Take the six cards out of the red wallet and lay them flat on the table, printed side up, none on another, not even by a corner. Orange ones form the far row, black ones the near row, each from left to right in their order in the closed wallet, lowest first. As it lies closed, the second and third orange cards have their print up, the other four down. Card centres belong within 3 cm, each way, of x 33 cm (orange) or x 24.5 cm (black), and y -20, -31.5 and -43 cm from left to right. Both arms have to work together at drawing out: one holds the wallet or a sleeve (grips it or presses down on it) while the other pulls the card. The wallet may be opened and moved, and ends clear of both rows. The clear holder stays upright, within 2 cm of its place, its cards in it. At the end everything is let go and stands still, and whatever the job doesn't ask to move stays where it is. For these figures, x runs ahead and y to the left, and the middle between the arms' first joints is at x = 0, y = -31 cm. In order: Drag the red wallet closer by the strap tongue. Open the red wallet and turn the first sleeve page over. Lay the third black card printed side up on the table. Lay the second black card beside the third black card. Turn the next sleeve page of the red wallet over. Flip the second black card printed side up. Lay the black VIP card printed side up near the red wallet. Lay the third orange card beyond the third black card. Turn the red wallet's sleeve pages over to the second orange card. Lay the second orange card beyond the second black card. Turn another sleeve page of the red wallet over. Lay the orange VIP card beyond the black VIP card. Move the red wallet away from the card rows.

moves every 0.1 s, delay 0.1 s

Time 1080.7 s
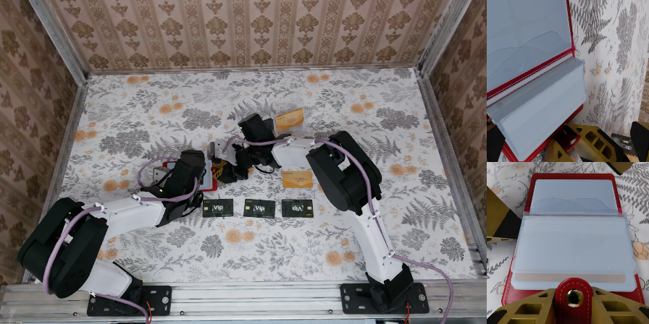C560 R472735377418557494493501600020 L461727373506567574511426567094

R498499497 L504485505505500497500
R498499497 L502483506505500497500
R498499497 L499481507506499496500
R498500497 L499481507506499496500
R498499497 L500481506506499496500
R498500496 L500483506505499497500
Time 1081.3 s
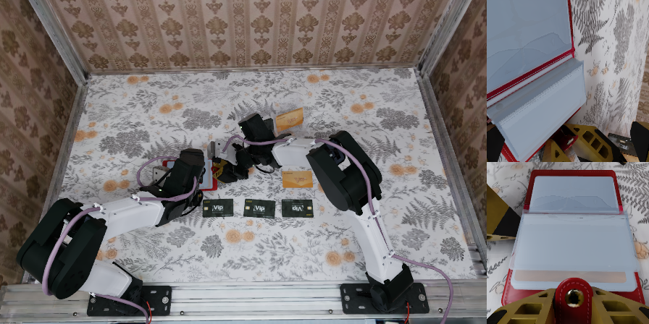C560 R472735377418557494493501600020 L461726374506567574510426566094

R498500496 L501484505505500497500
R498500496 L501484505505500497500
R498500496 L501485505505500497500
R498500496 L501485505505500497500
R498500496 L501485505505500497500
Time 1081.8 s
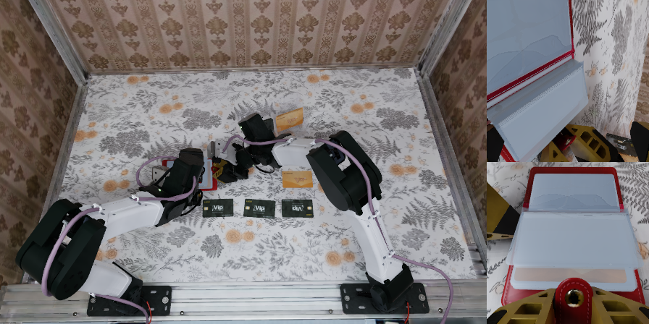C560 R472735377418556494493501600020 L461725374506567574509425566094

R498500497 L501485505505500497500
R498500497 L502485505505500497500
R498500497 L502487504504500498500
R498500497 L502491503503500499500
